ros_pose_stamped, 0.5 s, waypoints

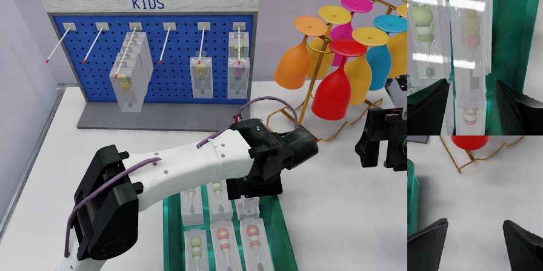R 256 -298 276, 85 7 -52, 8 -100 0, 66. L 260 -69 110, 49 8 -87, 15 -99 -1, 59. Camera -122 -4 751, 65 5 -76, 2 -100 -4
right_pose: {position: {x: 0.2555, y: -0.2985, z: 0.2755}, orientation: {x: -0.872, y: -0.037, z: -0.487, w: 0.020}}
right_gripper: {position: 0.0657}
left_pose: {position: {x: 0.2604, y: -0.0693, z: 0.1098}, orientation: {x: -0.963, y: -0.070, z: -0.258, w: 0.022}}
left_gripper: {position: 0.0586}

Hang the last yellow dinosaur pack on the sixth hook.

right_pose: {position: {x: 0.2554, y: -0.2986, z: 0.2754}, orientation: {x: -0.872, y: -0.037, z: -0.488, w: 0.020}}
right_gripper: {position: 0.0656}
left_pose: {position: {x: 0.2595, y: -0.0693, z: 0.1043}, orientation: {x: -0.964, y: -0.068, z: -0.254, w: 0.029}}
left_gripper: {position: 0.0585}
